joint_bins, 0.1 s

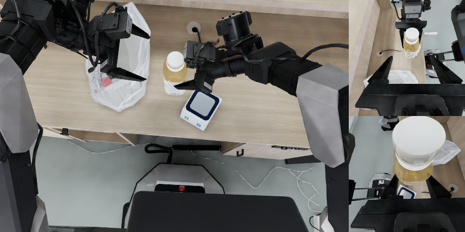R joints 31 129 -102 18 38 -51, 414 18 220, 3 82 -57, 100 -4 -1, 60. L joints -13 124 -125 62 -49 75, 422 105 304, -3 -81 -58, -100 4 -1, 96. Camera 156 26 837, 23 1 -97, 2 -100 0

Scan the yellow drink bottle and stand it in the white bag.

128 128 128 128 128 128 47 124 127 137 116 130 123 232
